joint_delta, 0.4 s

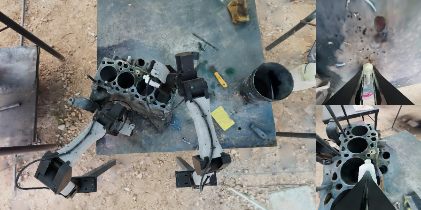R joints 10 115 119 -60 -41 -43, 458 -116 271, 30 72 -62, 92 -40 -1, 0. L joints -37 117 79 -53 0 72, 292 90 15, 0 1 -100, -94 33 1, 21. Camera 226 -127 981, 17 -1 -99, -5 -100 0

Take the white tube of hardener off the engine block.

R500505514489505502562 L500500500500501500495
